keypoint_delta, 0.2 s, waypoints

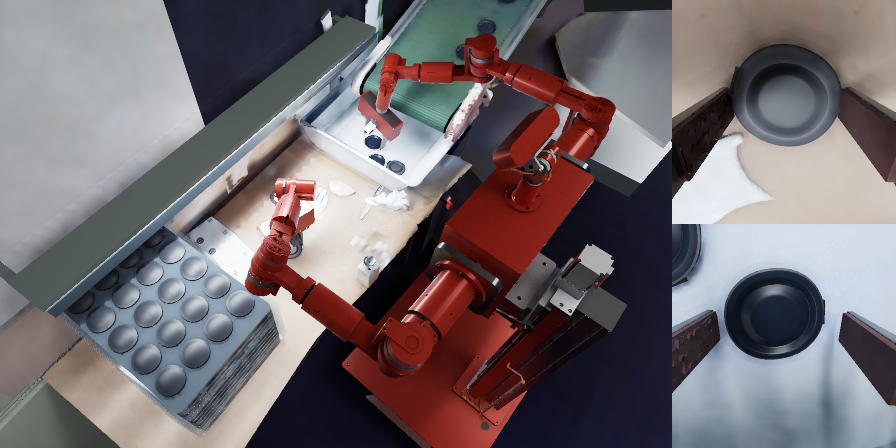R 135 1250 1146, -6 99 16, -64 -16 75, 77. L -140 1263 711, 0 100 0, -81 0 -58, 67. Camera 1281, 0 85 53, 100 0 0

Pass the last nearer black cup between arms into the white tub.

R500500500497499503503501497 L499492500510500506494499495
